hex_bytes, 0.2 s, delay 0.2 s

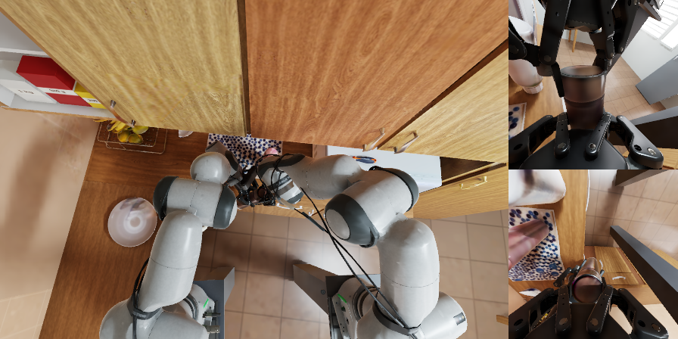R 33 1225 216, -49 87 -9, 1 -10 -99, 59. L 7 1295 199, 53 63 -57, -46 -36 -82, 60. Camera 1457, 0 96 26, 100 0 0

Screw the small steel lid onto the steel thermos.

8008008008097F4CA0C98800800800800800800C98
